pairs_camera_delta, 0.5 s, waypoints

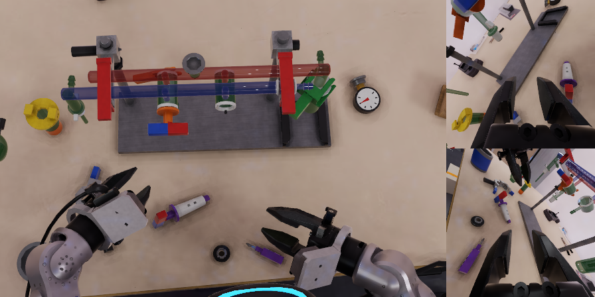R 68 103 839, -86 -34 37, 19 -90 -40, 30. L -120 47 846, 51 -56 65, 54 80 27, 30. Camera 927, 0 -28 -96

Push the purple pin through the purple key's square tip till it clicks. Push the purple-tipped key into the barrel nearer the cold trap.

R: position x=+48 y=+64 z=+32 rotation rx=-37.2 ry=+5.4 rz=+13.5 grip=+1 | L: position x=+2 y=+56 z=+18 rotation rx=-29.4 ry=+7.0 rz=+4.5 grip=+1
